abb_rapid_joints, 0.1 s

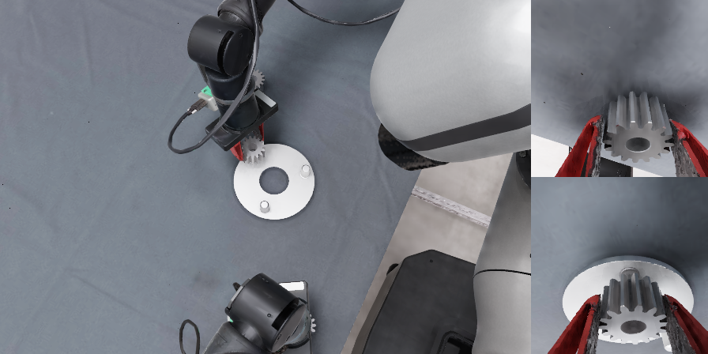R joints 19 156 -75 -11 -84 103, 350 -79 54, -21 8 -97, -35 -93 0, 42. L joints 2 142 -39 35 90 -129, 157 138 20, -19 -11 -98, 47 -88 0, 42. Camera 179 217 814, 16 -32 -93, -90 -44 0
T_ROB_R: MoveAbsJ [19.3,155.6,-74.6,-11.1,-83.5,103.2], vmax, fine, tool0;
T_ROB_R: g_MoveTo 42.1;
T_ROB_L: MoveAbsJ [1.7,142.0,-38.7,34.7,90.5,-129.1], vmax, fine, tool0;
T_ROB_L: g_MoveTo 42.1;

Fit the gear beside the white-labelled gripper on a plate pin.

T_ROB_R: MoveAbsJ [18.8,155.5,-74.6,-11.5,-83.2,103.2], vmax, fine, tool0;
T_ROB_R: g_MoveTo 28.2;
T_ROB_L: MoveAbsJ [1.7,142.0,-38.7,34.7,90.5,-129.3], vmax, fine, tool0;
T_ROB_L: g_MoveTo 27.7;
